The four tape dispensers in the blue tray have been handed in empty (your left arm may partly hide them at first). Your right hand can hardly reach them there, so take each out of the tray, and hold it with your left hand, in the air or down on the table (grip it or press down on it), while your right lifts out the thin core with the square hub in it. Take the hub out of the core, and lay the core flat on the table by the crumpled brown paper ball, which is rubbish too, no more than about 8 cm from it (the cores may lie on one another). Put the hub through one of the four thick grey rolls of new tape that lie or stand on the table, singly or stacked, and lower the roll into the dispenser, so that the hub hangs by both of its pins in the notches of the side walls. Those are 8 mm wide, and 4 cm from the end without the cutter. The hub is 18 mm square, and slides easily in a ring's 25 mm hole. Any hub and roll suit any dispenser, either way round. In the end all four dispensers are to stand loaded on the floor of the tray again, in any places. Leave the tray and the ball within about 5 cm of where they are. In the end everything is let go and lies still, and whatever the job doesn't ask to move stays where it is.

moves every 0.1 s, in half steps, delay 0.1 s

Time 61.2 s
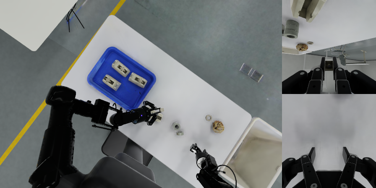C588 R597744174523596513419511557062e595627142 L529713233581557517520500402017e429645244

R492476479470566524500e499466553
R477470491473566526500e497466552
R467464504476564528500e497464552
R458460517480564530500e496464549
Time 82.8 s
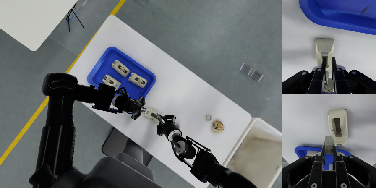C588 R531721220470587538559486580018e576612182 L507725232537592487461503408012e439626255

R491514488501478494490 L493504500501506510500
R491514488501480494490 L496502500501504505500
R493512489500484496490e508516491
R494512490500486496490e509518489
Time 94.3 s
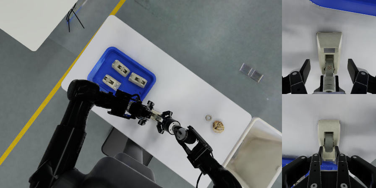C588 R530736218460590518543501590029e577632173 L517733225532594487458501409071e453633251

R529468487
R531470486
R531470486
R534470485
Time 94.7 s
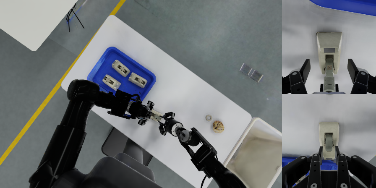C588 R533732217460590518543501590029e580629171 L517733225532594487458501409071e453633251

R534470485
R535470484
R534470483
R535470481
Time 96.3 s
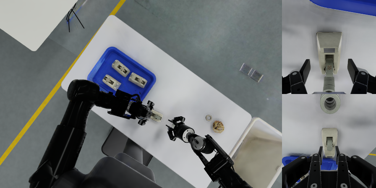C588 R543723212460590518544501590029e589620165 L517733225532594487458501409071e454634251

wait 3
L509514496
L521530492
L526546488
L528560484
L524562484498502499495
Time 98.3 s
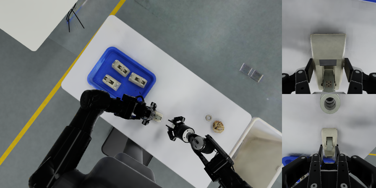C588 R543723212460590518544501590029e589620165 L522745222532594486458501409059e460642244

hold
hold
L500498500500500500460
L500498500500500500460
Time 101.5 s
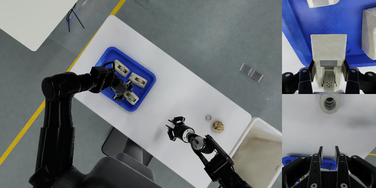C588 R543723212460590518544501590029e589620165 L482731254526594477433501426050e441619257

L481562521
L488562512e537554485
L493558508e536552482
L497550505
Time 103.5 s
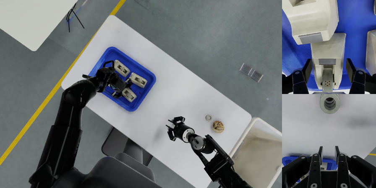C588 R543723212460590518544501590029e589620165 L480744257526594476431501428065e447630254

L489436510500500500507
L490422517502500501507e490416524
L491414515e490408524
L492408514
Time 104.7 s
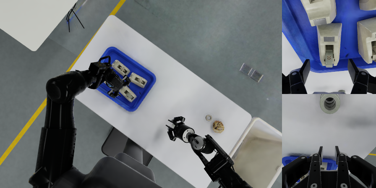C588 R543723212460590518544501590029e589620165 L477728258526594476430501428071e444614258

hold
hold
hold
hold
hold
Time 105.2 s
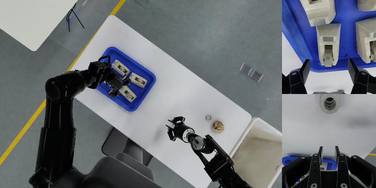C588 R543723212460590518544501590029e589620165 L478728259526594477431501428071e444613258

L499502497
L500502496
L501502494
L503500495
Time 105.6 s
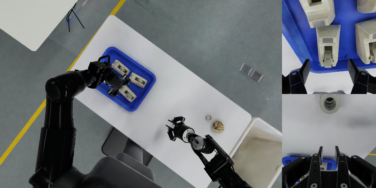C588 R543723212460590518544501590029e589620165 L477728260526594477431501428071e444613258

L502500497
hold
hold
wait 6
L512502519504494498500
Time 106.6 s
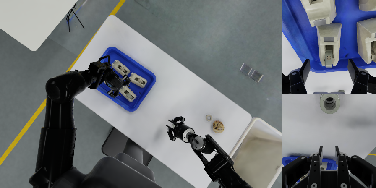C588 R543723212460590518544501590029e589620165 L477728259526594476430501428071e444614258

L522506534508488498500
L533508550511482497500
L540512558515476498500
L543514565516474496500
L545514569516472496500
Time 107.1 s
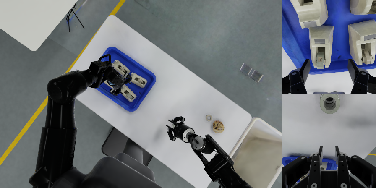C588 R543723212460590518544501590029e589620165 L481729264528594483436505424071e445615258

L536512554514478497500
L534512553514480497500
L531510549514482497500
L531510546511482497500
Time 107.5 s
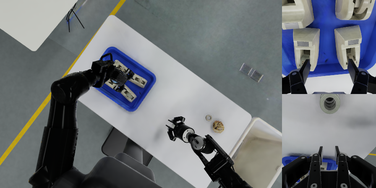C588 R543723212460590518544501590029e589620165 L485730270531595490442510419071e446617257

L524508538508486498500
L520508533508486498500
L518506529508488498500
L517506526508490498500e516508496
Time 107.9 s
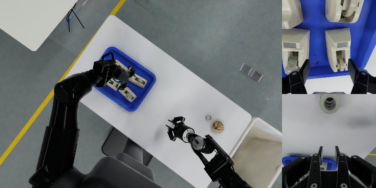C588 R543723212460590518544501590029e589620165 L488731275532595495446514417071e448618257

L516506524505490499500e516508496
L515506523505490499500
L512506523505490499500
L511506521505492499500
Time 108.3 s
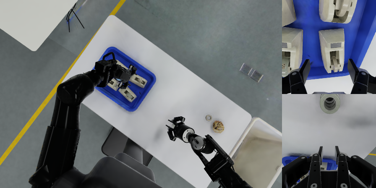C588 R543723212460590518544501590029e589620165 L491732278533594499450517415071e449619257

L507504516504494500500
L503504511
L500504507
L500502504
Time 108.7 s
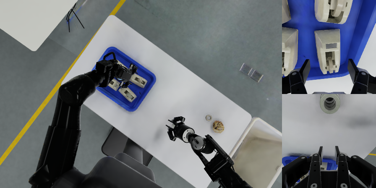C588 R543723212460590518544501590029e589620165 L492732279534594501452518414071e450620256

L498502503
hold
hold
hold
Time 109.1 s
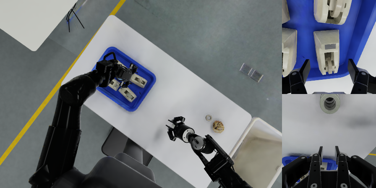C588 R543723212460590518544501590029e589620165 L491732280533594502453518414071e450621256

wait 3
L503518499
L507536500
L512552500
L515562498
L518558497498500499495
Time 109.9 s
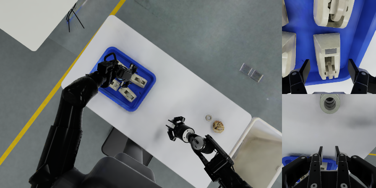C588 R543723212460590518544501590029e589620165 L492737280533595502452518414071e452625255

L516554496498500499495
L514544497
L514534497
L511524497498500499491
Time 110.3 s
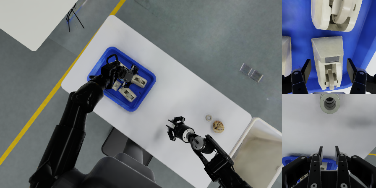C588 R543723212460590518544501590029e589620165 L493742280533595502452518414067e453631252

L508514498498500499491
L507508497498500499494
L504504498
L504502498
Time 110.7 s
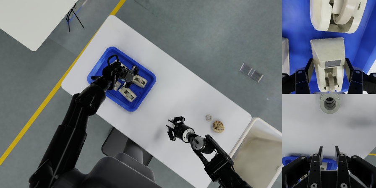C588 R543723212460590518544501590029e589620165 L494744280533595502452518414059e454635250

L504502498
L504500498
hold
hold
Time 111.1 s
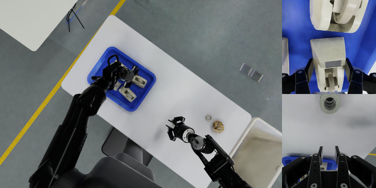C588 R543723212460590518544501590029e589620165 L494744280533594501453518414059e455635250

hold
hold
L500500500502500501460
L500500500502500501460
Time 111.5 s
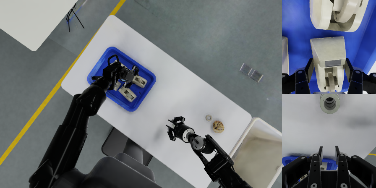C588 R543723212460590518544501590029e589620165 L494744280533594501453518414050e455635250

L498500499502500501460
L497500501500502500460
L497500501500502500460
L499476502
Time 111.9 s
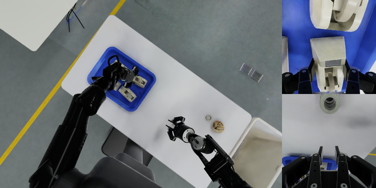C588 R543723212460590518544501590029e589620165 L494744279533594502453518414050e455635250

L499454502
L498430503
L500414512
L501408505
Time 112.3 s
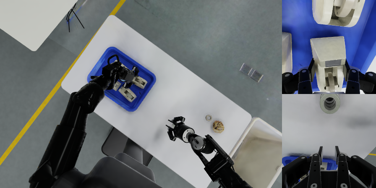C588 R543723212460590518544501590029e589620165 L494740279533595500451517414050e454629253

L504408500
L511420486
L515430474503496499490
L524450456
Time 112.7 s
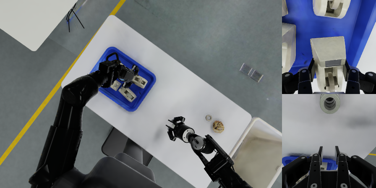C588 R543723212460590518544501590029e589620165 L495730277533595500452517414050e452619256

L530464441
L536476431
L538484425501496498490
L543488421
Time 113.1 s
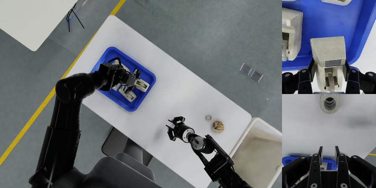C588 R543723212460590518544501590029e589620165 L497727271532595501452517414050e452613257

L547490416
L549492413501496498490
L548494412
L548496412
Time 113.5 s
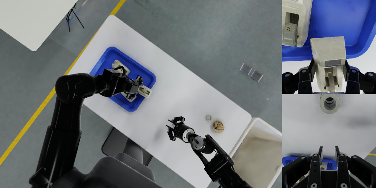C588 R543723212460590518544501590029e589620165 L501727262533595501453517413050e454611257

L548498412501496498490
L548504412
L548510412
L547520414501496498490
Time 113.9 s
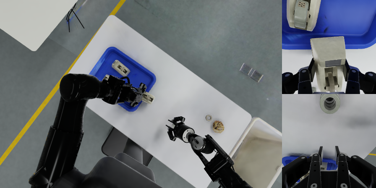C588 R543723212460590518544501590029e589620165 L507727251533594502455518413050e458612256

L545528413
L543534412
L545538413500496500490
L543540412
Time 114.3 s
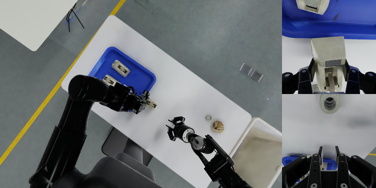C588 R543723212460590518544501590029e589620165 L511729242533594503455518412050e462616254

L543542412
L543542416500496500490e526574469
L543540421e518574469
L534532434
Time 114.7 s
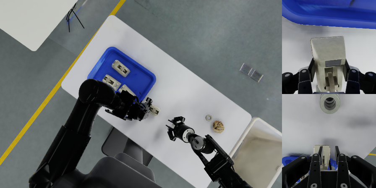C588 R543723212460590518544501590029e589620165 L515734232533595503456518412050e466622251

L531532444
L527532455501496498490
L522530462e498554476
L519530472e493552480
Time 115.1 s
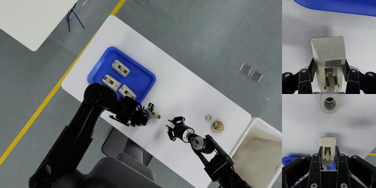C588 R543723212460590518544501590029e589620165 L518738226532595503456518412050e467629248

L515528479
L511526486
L510524492
L508524495
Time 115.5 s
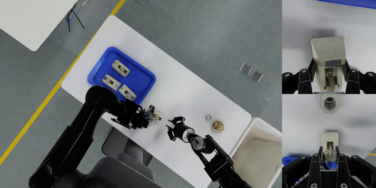C588 R543723212460590518544501590029e589620165 L520741223533594504457519412050e467634246

L507522497e484534488
L505522496e481534489
L504516498
L503512499
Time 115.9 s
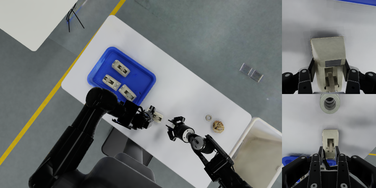C588 R543723212460590518544501590029e589620165 L520743222533594504457519412050e466637245

L501508503
L501506503
L501504503
L501504503
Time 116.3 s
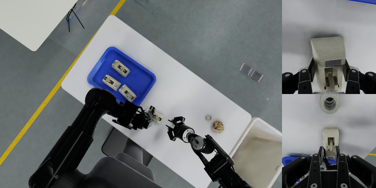C588 R543723212460590518544501590029e589620165 L520744222533594504457519412050e465638245

L501502503
hold
hold
hold
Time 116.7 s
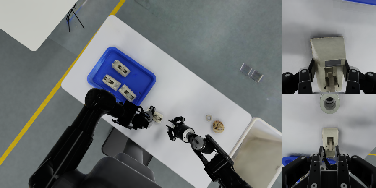C588 R543723212460590518544501590029e588620165 L521744222533594504458519411050e465639244

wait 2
R492506502
R484512507
R476516509
R470520512
R466522515
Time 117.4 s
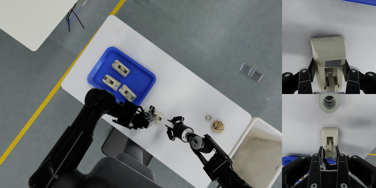C588 R541724213460590518543502590029e587621166 L520745222533594504458519411050e464639244

R466524515500502500500
R463526515
R463526515
R470520512
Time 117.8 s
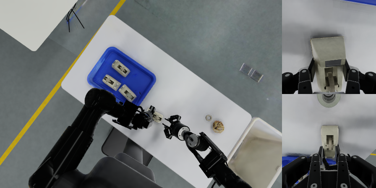C588 R538727214460590518544502590029e585623168 L520744222533594504458519411050e464639244

R471520513
R472518511
R475518511
R475516511500502500500
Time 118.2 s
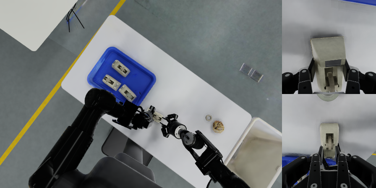C588 R535729215460590518544502590029e583626170 L520744222533594504458519411050e465639244

R476516509
R478516510
R480514509
R483514509
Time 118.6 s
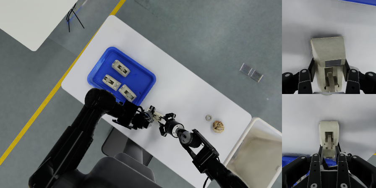C588 R532731216460590518544502590029e581628171 L520744222533594504458519411050e465639244

R486516508
R487516506
R488516505
R490514506
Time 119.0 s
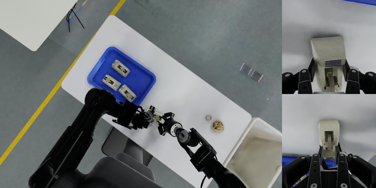C588 R531732217460590518545502589029e579629172 L520744222533594504458519411050e465639244

R491514504
R493514503
R493512503
R496512502
